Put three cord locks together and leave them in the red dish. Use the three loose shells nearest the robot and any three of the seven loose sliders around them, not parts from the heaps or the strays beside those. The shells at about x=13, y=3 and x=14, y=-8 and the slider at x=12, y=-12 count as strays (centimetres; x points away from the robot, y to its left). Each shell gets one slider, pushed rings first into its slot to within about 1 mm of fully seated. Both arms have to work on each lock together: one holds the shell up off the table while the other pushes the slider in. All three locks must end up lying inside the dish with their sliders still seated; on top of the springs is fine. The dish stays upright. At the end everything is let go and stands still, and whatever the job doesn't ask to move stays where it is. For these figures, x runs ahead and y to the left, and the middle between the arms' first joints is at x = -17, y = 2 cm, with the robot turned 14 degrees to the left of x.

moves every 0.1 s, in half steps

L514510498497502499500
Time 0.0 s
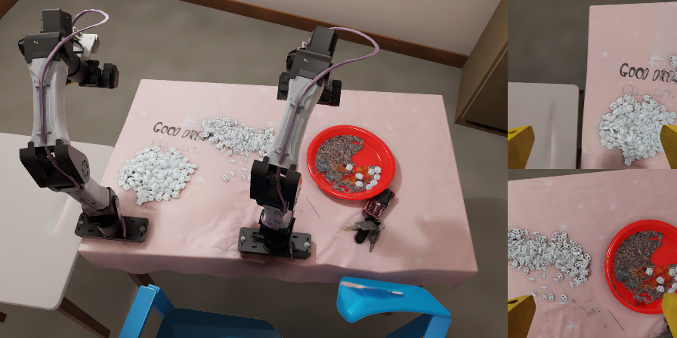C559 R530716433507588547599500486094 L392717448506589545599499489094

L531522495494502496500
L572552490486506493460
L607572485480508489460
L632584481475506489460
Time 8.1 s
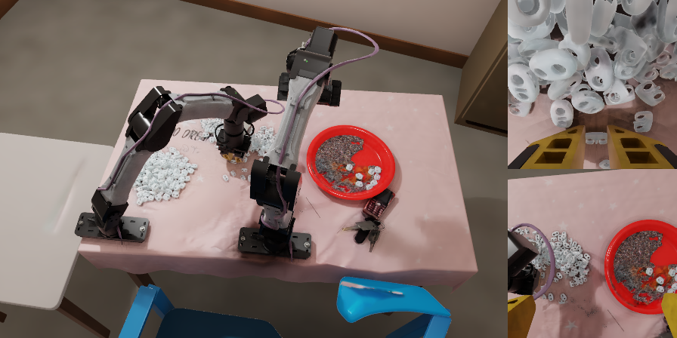C559 R530717433506589546599499488094 L480793434497600491596500471016

R459572481479446483460 L496478500
R438596475475418474460 L496458502499500498500
R426612467470398467460 L490424507497508473500
R426614467471388465475 L484390514494518448500
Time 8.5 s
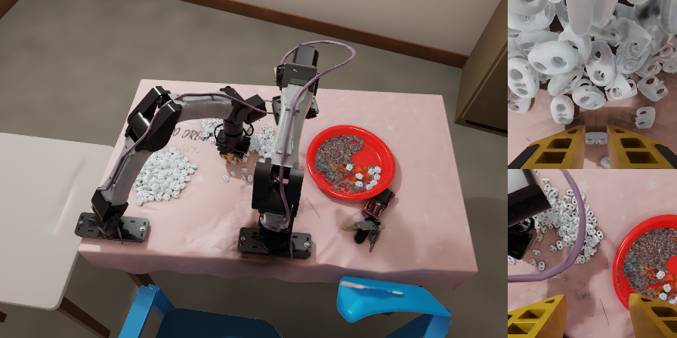C559 R520734429499595531596492528040 L478792433499599488595497469016

R431612472474382466484 L481368522499532410500
R431616474474378466500 L488356542512542381500
R433616473475378468500 L499370547530554366500
R433618473475378469500 L513384544548564362500
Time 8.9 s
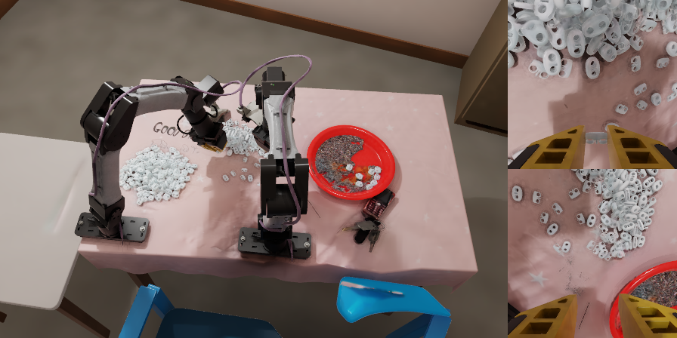C559 R507754423499599514559489580031 L469780436542589484580455460016

R437626476474382472500 L523392542571572363500
R440632479473384475500 L524386544587572365500
R453626484480404480500 L519376548606570370500
R465620489485422485500 L513364549618568373500
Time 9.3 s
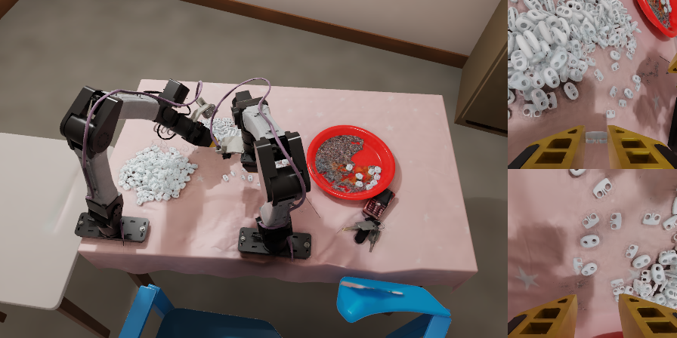C559 R497774420506600501510499599031 L467777439577562487540436435016

R482588499494452492500 L507360545629564381500
R492562506500472496500 L498360540635560390500
R499534507504486498500 L497382528617548413500
R498520501501492497500 L493406514595538433500
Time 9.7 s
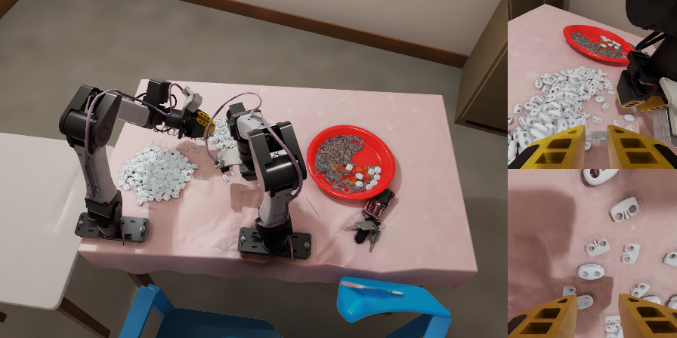C559 R494786420508600501491499600031 L467764445597522487494473404016

R501512493497496497500 L496424506568526456500
R503508488494496496500 L495440504548518470500
R505506482492498497500 L495454504531512482500
R504506480492498497500 L494464505522508486500
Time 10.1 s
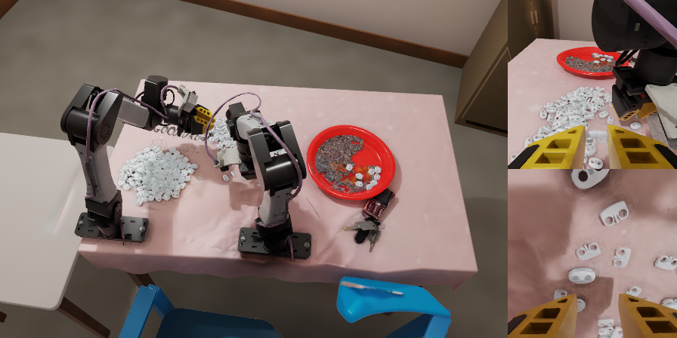C559 R494786422508600503490497599031 L468759445598513483484490402016

R506506480492498497500 L494468505517506490500
R504506480492498497500 L494470507516504491500
R504502485492498497500 L494474507514502492500
R503502488495500498500 L499476507511502495500
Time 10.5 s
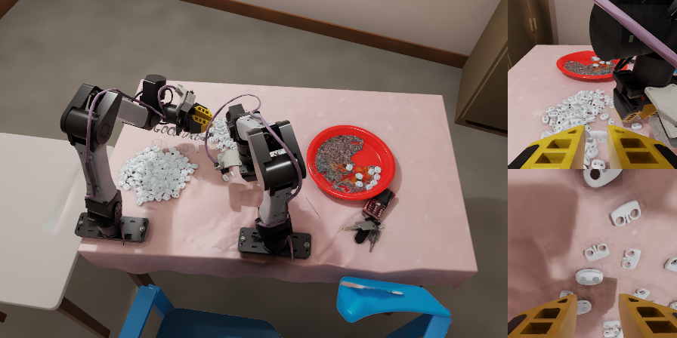C559 R494787420509600501489500599031 L467758446598510482482496402016

R503500492 L501480506509502496500
L502484504
L500490500
L499494498
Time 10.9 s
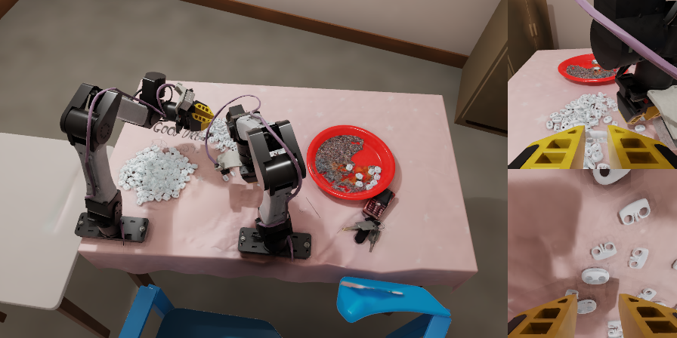C559 R494787419509600500489501599031 L467756446598509481481499402016

L500494500
hold
hold
hold
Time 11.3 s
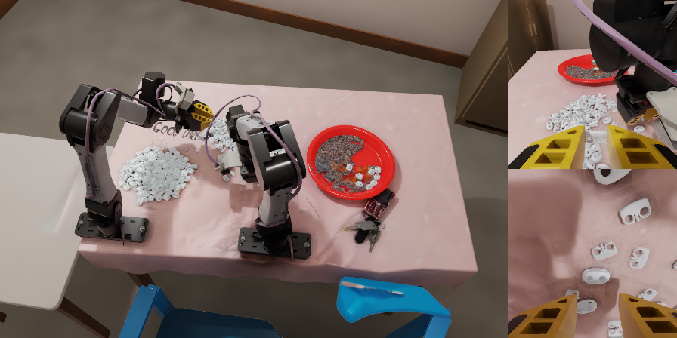C559 R494787419509600500489502599031 L467755446598509481481499402016

hold
R498502501
R498504501
R496512500500504500500
R496518500
R496524500500508500500
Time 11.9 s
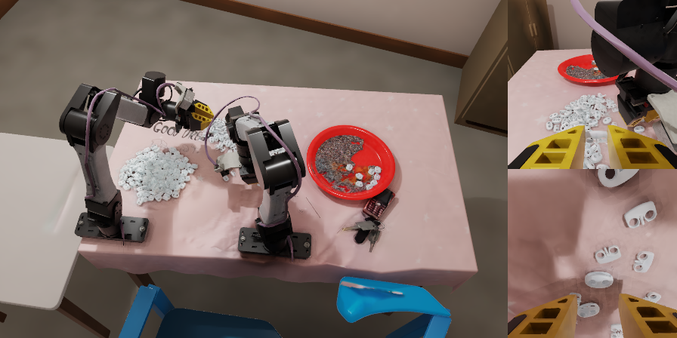C559 R494788418510600498489503599031 L467755446598509481481499402016

R495526502503510501500
R494518507503508501500
R493512510505506502500
R493508510505504502500
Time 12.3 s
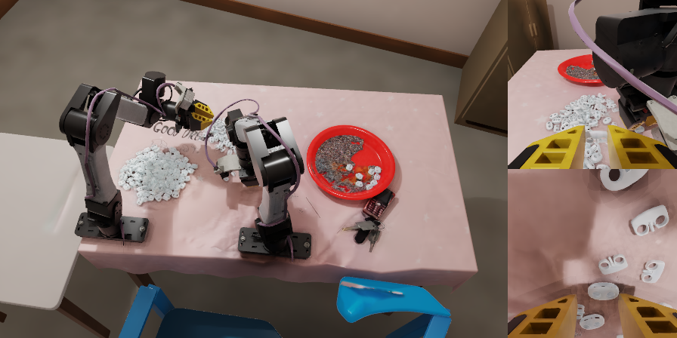C559 R494791418510599498492503600031 L467755446598509481481499402016

R495504509
R496504506
R498504505
R498504505
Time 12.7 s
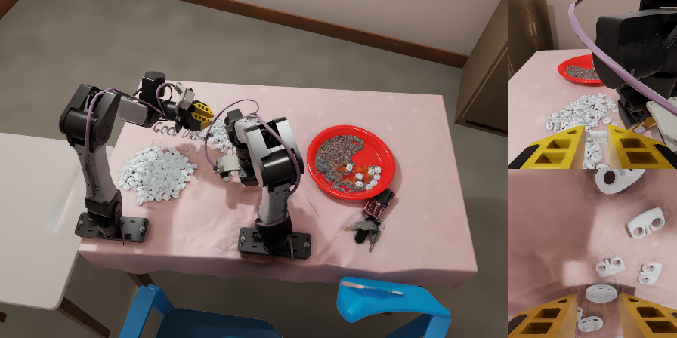C559 R494791418510600498493502600031 L467755446598509481481499402016

R498502505
R498502505
hold
hold
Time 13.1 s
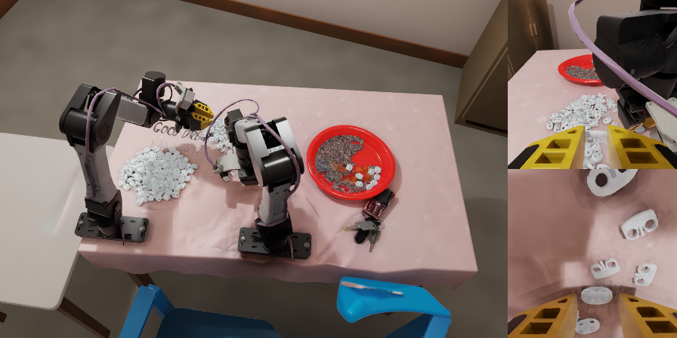C559 R494791419509600500493501600031 L467755446598509481481499402016

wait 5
R500502500
R500504500
R500506500
R500508500
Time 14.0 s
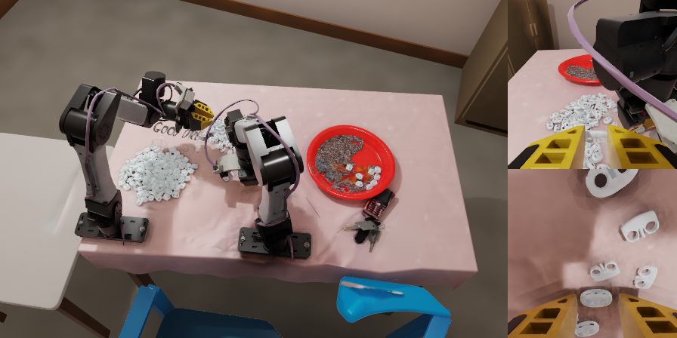C559 R494792419509600499493501600031 L467755446598510481482499402016

R500508500
R500506500
R500506500
R500506500
R499506498500500500483
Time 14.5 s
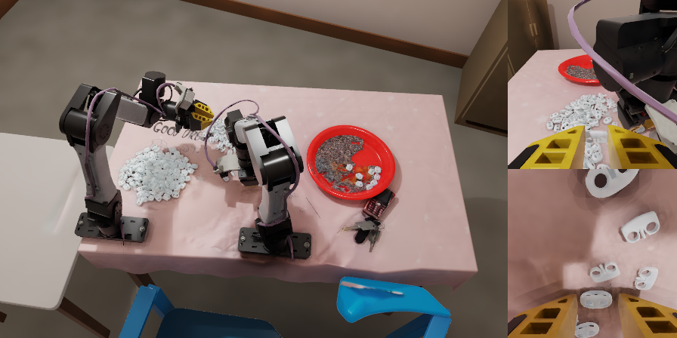C559 R494792419509600499493501600030 L467755446598510481482499402016

R499506498500500500483
R500506496498500501491
R500504496498500501494
R500504496498500501494
R500506496498500501494
R500506496498500501504
R500506496
R500502496
R500498496
R500478496499502503500
R500458496500504504500
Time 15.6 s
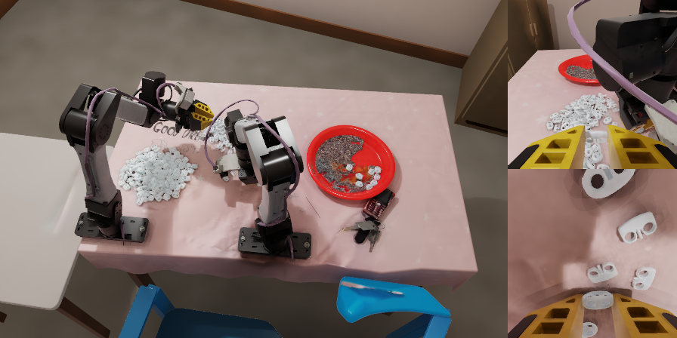C559 R494792419510600499493501600020 L467755446598510481482499402016

R497428499504520529500
R491404509512534552500
R486402513520552583500
R475412509524558603500
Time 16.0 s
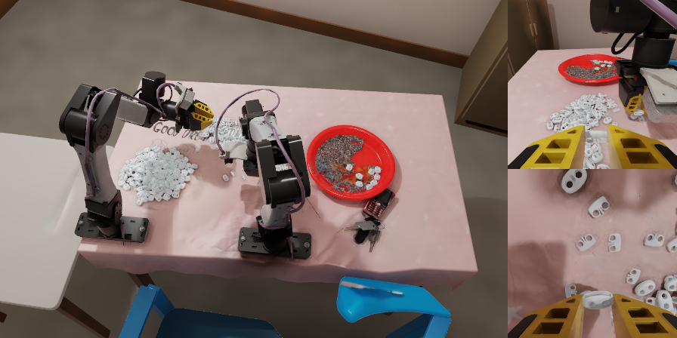C559 R496780421486599509515493599020 L467755446598510481482499402016

R463430506525552620500 L499500498
R451438509531544629500 L501500497
R441432524541528637500 L518500472500510500500
R439420536554518640500 L536500444500520500500
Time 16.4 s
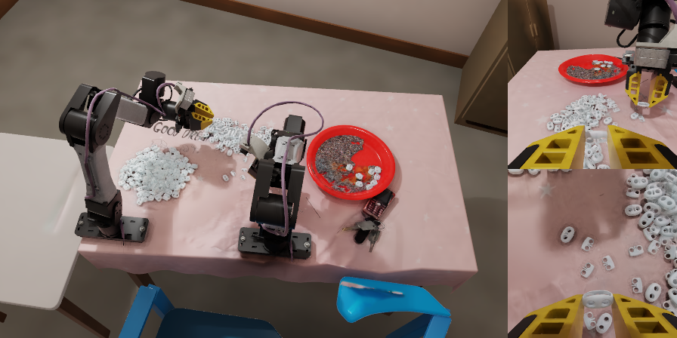C559 R494776419440574530547502588020 L467755446598509481481500402016

R435410546563500632500 L559502410498534501500
R435404551570488622500 L577506383498544501500
R443408549561484589500 L563506402496536502500
R454412545556484561500 L546504431496524500500
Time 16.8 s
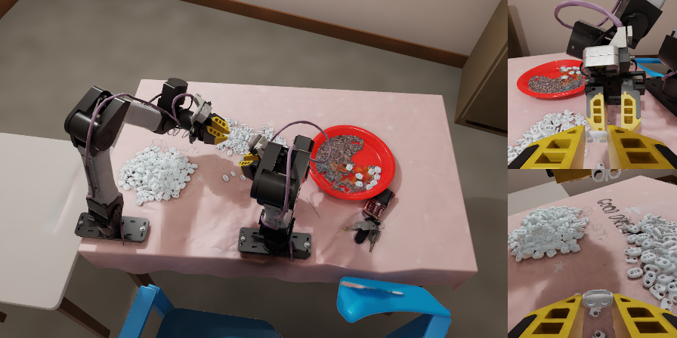C559 R486774423416533543549513586020 L478755431592510463463501407016

R465420535548484538500 L524504465496512500500
R472432526537486525500 L511504486
R481440517531488515500 L507510490495502502500
R490446513527492507500 L503512492495502502500
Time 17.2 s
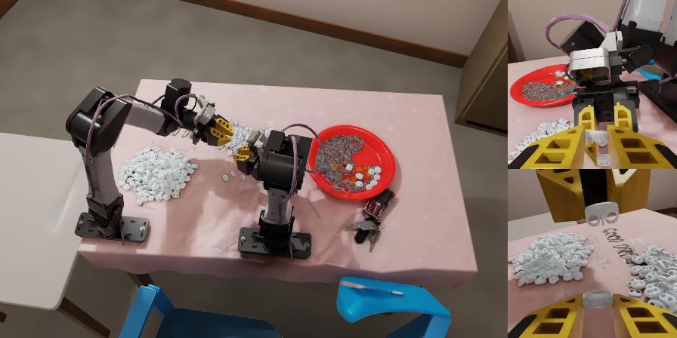C559 R482769427411514543544509589020 L481753428591509460460502408016

R499454512523494503500 L502514490493502503500
R497468503516494502500 L500516491494502505500
R497476499512494501500 L500516491494502505500
R497480499512494501500 L500516491494502505500
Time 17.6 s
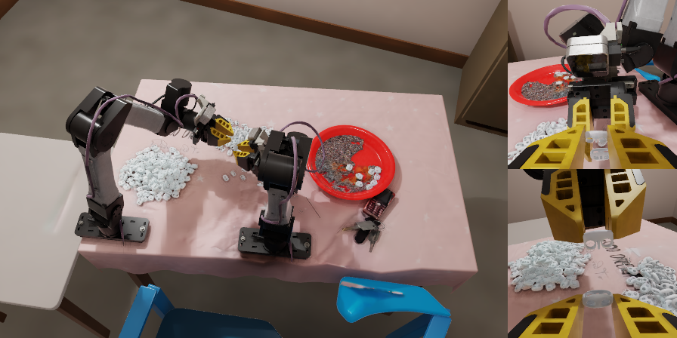C559 R482766428410511543544505590020 L481753428591509460460501409016

R497482499511496500500 L501514493495502502500
R498488501508498499500 L500514496
R500494500 L498512496
L498512496
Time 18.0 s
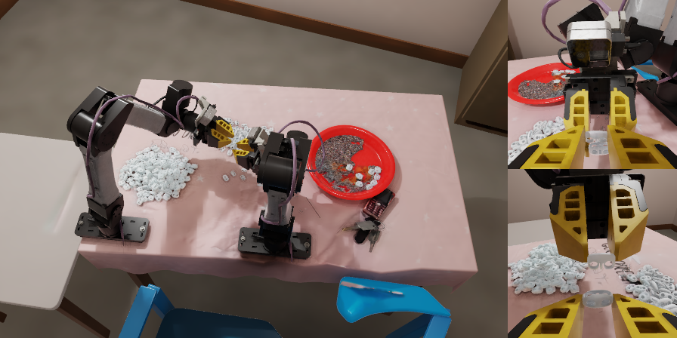C559 R482764427410509542542502591020 L481755428591509459459500409016

L499506498
hold
hold
hold
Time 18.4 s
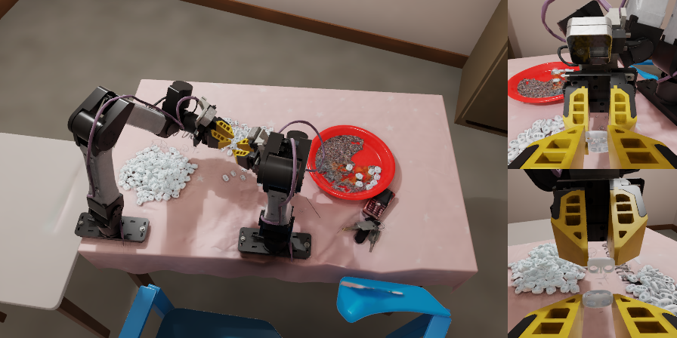C559 R482764427410509542542502591020 L481755428591509459459499409016

hold
hold
hold
hold
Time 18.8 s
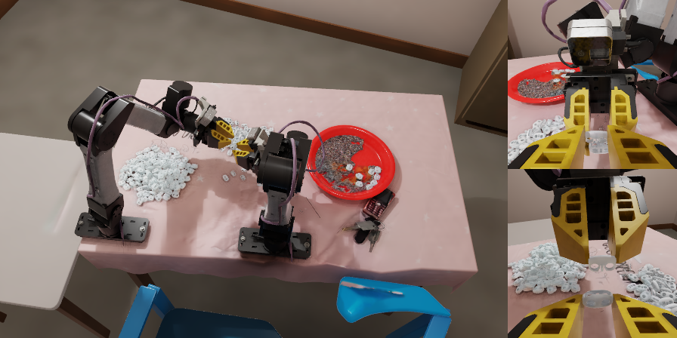C559 R482764427410510542542502591020 L481755428591509459459499409016

hold
L501502497
L502504495
R501500502 L506508493504500498500
L508510492
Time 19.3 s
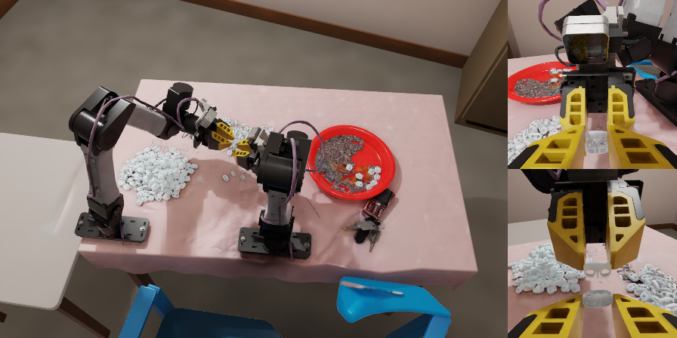C559 R482764427410510542542502591020 L481756426591509458458499409016

L506508495505498498500
L508506499505496498500
L506502504505496498500
L505500506505496498500
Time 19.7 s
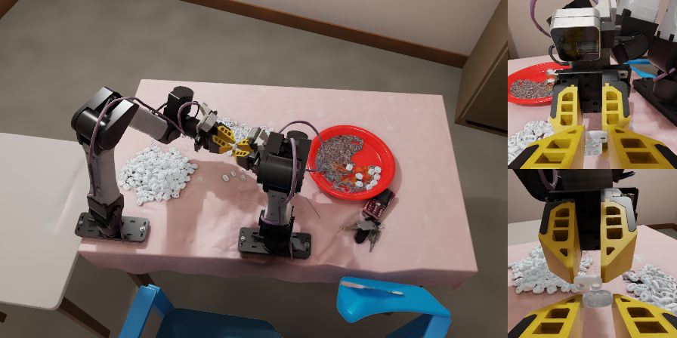C559 R482764427410510542542502591020 L482758425590508458457500410016

L504498509504496500500
L504498509
L503500507
L504498509
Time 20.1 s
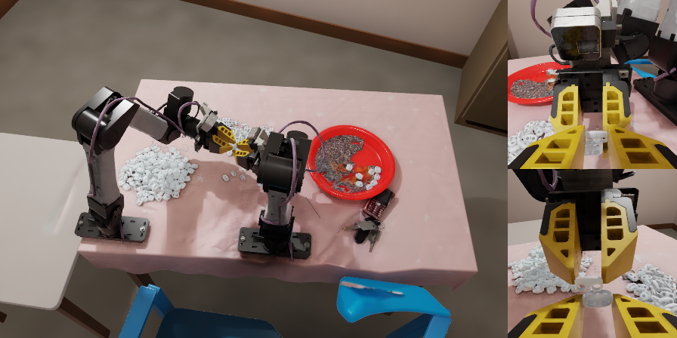C559 R482764427410510542542502591020 L482758425590509458458500409016

L503498507
L503496507
L502494505
L502492505
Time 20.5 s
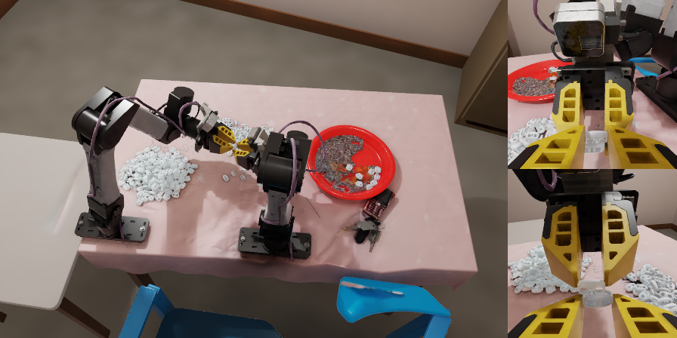C559 R482764427410510542542502591020 L482758425591510459459500409016

L502492504
L501494502
L500494500
L500494500
L500494500
L500496500
L500496500
L500496500
L500496500
L500496500
L500496500
L500496500
L500496500504498498500
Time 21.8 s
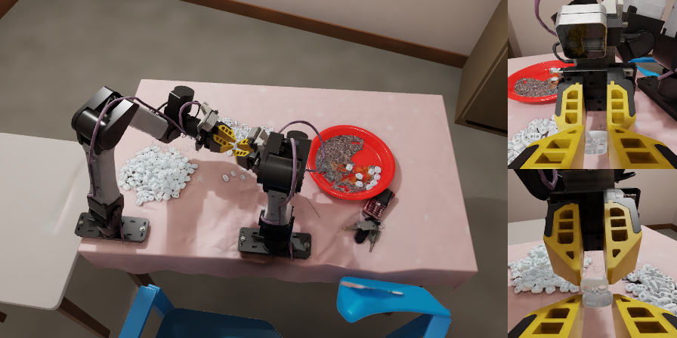C559 R482764427410510542542501591020 L482758426591510459459501409016

L501496502505496498500
L501496502505496498500
hold
L499506498
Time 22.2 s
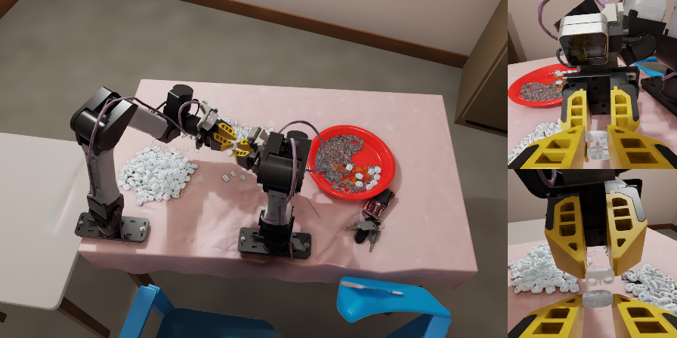C559 R482764427410510542542501591020 L483756426592509461460506408016

L498508496
L498510495
L498510495
L498508495
